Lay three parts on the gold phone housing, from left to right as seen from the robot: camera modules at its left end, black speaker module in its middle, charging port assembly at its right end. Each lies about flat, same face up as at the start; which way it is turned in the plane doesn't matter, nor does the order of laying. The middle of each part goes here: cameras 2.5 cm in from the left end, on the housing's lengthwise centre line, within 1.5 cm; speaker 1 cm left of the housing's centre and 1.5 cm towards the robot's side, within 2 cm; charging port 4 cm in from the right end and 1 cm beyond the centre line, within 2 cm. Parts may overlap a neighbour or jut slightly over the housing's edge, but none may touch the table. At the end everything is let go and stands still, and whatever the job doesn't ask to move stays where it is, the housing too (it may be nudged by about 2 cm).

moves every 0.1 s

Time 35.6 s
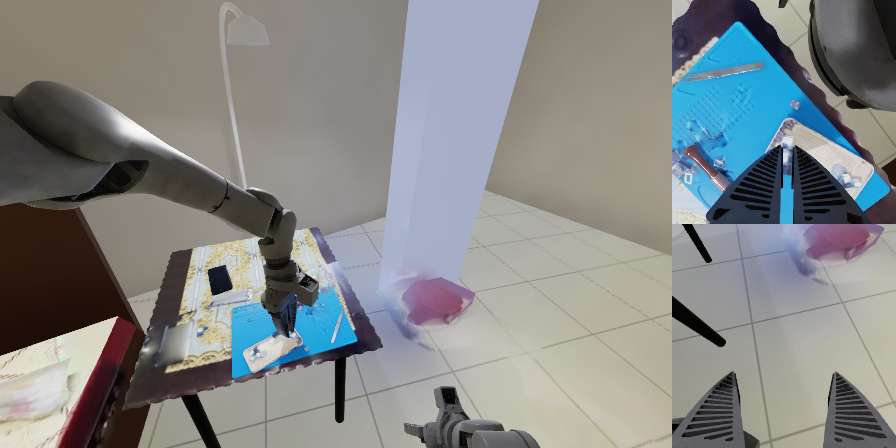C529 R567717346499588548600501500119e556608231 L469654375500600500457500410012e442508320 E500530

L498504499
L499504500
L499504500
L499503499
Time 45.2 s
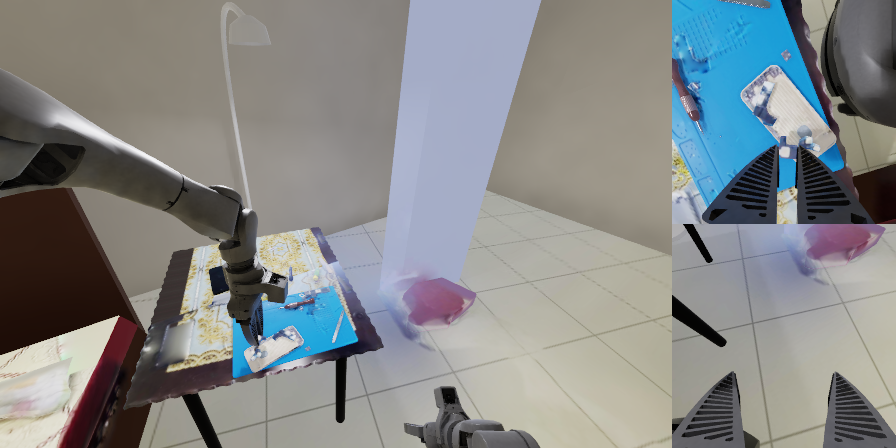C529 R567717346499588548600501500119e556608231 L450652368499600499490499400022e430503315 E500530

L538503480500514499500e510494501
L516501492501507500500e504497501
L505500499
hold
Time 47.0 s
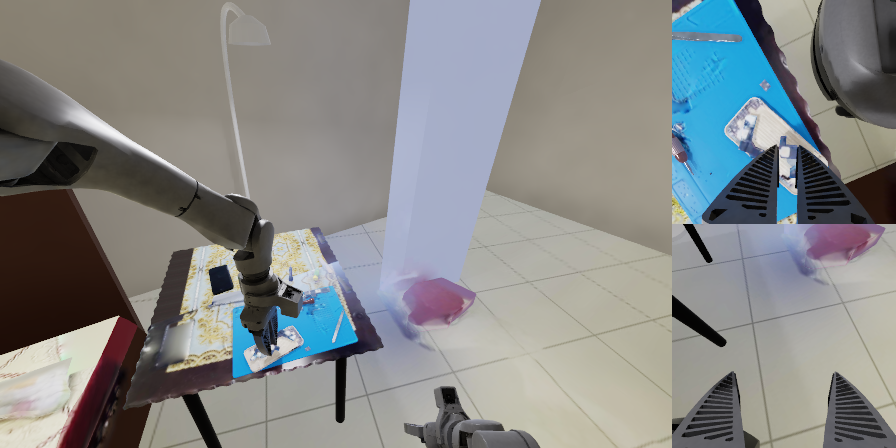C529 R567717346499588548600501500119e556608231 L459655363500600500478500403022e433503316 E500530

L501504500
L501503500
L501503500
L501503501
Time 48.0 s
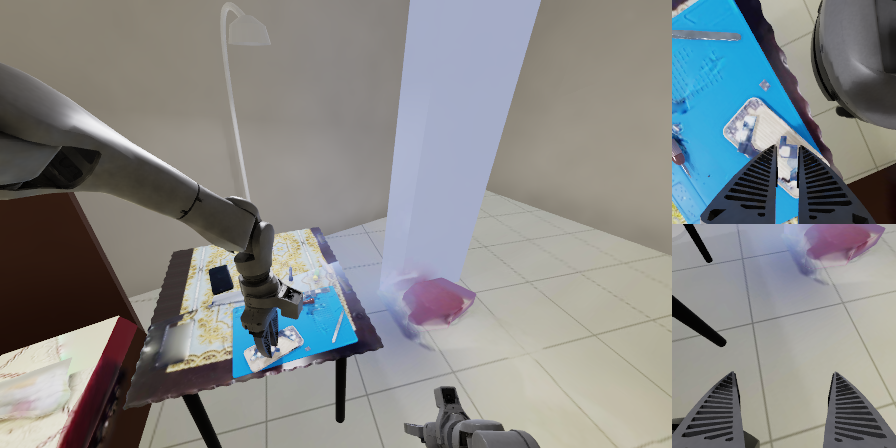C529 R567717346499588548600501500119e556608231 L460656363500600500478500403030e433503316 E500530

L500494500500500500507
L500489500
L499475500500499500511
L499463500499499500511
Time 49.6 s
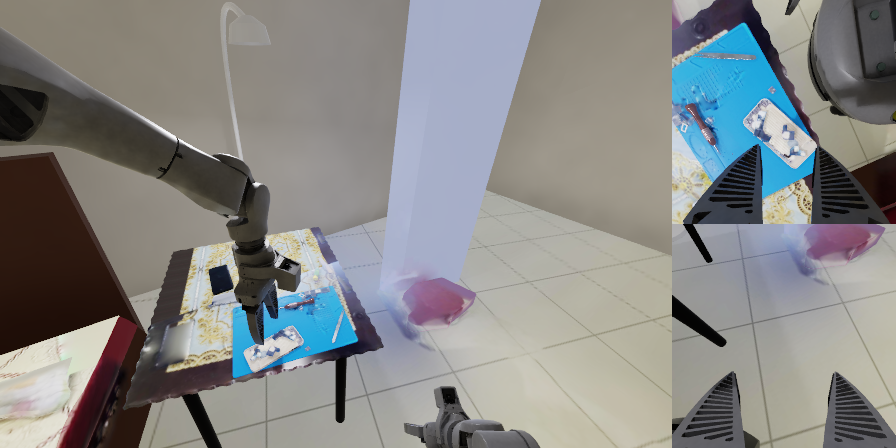C529 R567717346499588548600501500119e556608231 L460636363500600500478500403069e430490310 E500530

hold
hold
hold
hold
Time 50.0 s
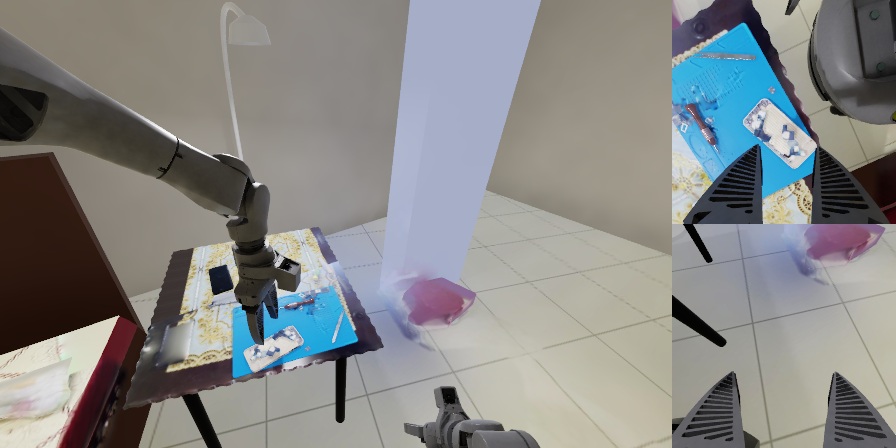C529 R567717346499588548600501500119e556608231 L460636363500600500478500403069e430490310 E500530

hold
hold
hold
hold
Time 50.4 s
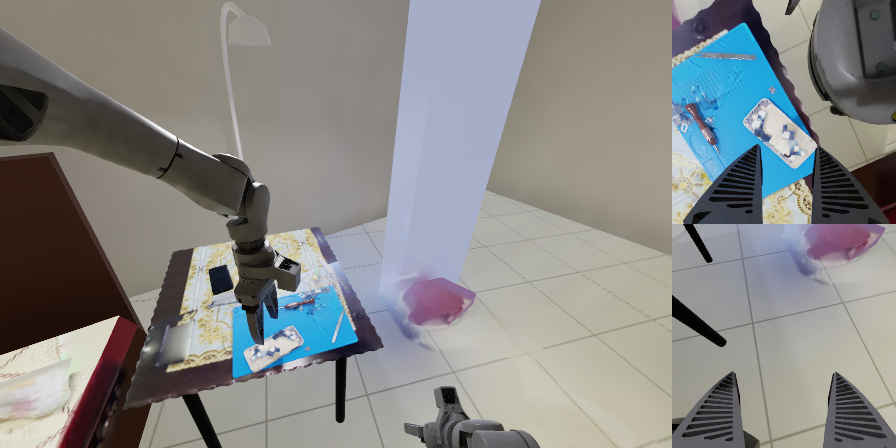C529 R567717346499588548600501500119e556608231 L460636363500600500478500403069e430490310 E500530

done
